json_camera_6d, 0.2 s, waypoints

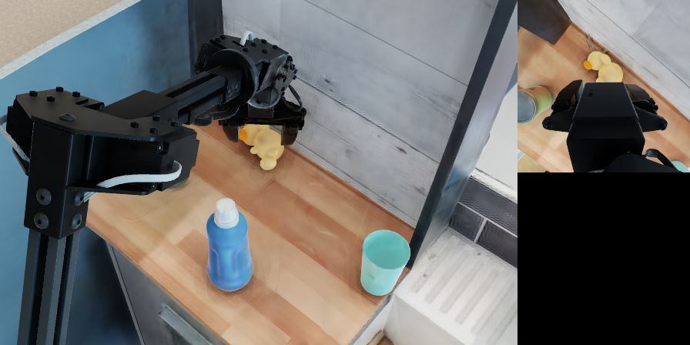R 2 -48 745, 0 39 92, 100 4 -1, 51. Camera 610, 0 -63 -77
{"arm": {"position": [0.002, -0.048, 0.745], "rotation": [0.045, -0.920, 0.389, 0.999, 0.043, -0.014], "gripper": 0.051}}

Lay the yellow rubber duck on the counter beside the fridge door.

{"arm": {"position": [0.005, -0.052, 0.748], "rotation": [0.051, -0.927, 0.370, 0.999, 0.045, -0.026], "gripper": 0.051}}
